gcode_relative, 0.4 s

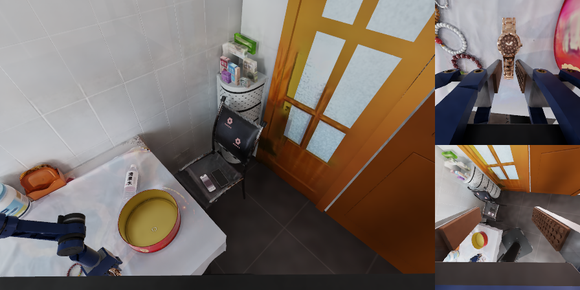R 247 -510 760, 55 0 -84, -54 -76 -36, 75. L 198 421 60, 0 0 -100, 76 -64 0, 21. Base. Camera 26 1 1013, 66 1 -75, 0 -100 -1

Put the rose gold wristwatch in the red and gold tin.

T2 G91 G1 X63.7 Y-13.9 Z60.2 A0.1 B-0.4 C2.7 S10.7
